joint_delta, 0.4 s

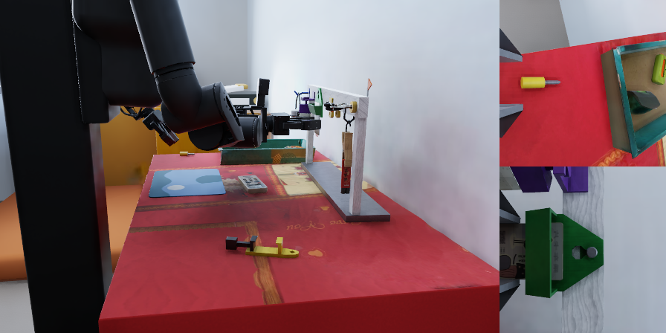R joints -19 -9 72 -84 -16 -10 -73, 429 54 171, 100 -7 1, -7 -100 0, 55. L joints 93 36 26 -105 34 -22 -16, 20 459 58, 63 -16 -76, -24 -97 0, 44. Camera 73 -1070 334, 15 96 -24, 99 -15 0

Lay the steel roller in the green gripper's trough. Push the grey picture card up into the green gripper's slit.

R501499498495501503500494 L500500500500500500500499
